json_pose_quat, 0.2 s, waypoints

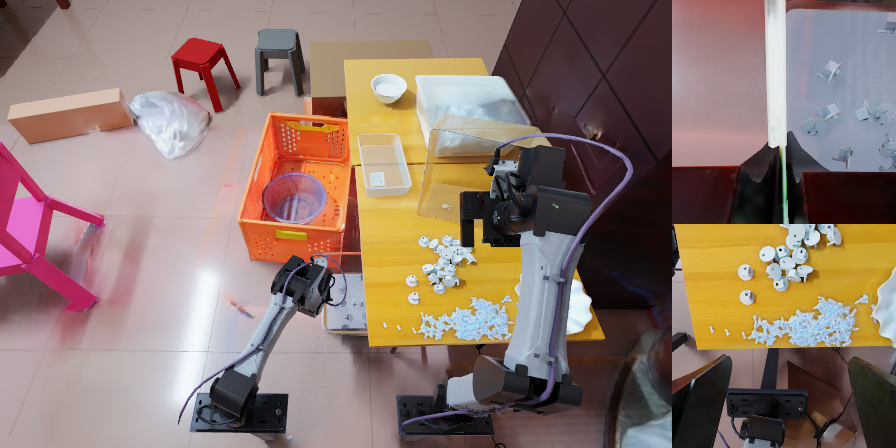R 276 -273 812, 51 0 -86, 2 -100 1, 87. L 447 60 142, 67 -10 -74, 0 -99 14, 3. Camera -114 28 1449, 55 -1 -84, 1 -100 2
{"right": {"position": [0.276, -0.273, 0.812], "rotation": [0.001, 0.964, 0.011, 0.264], "gripper": 0.087}, "left": {"position": [0.447, 0.060, 0.142], "rotation": [0.065, 0.932, 0.026, 0.357], "gripper": 0.003}}

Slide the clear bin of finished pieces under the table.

{"left": {"position": [0.438, 0.025, 0.129], "rotation": [0.067, 0.939, 0.043, 0.336], "gripper": 0.000}}
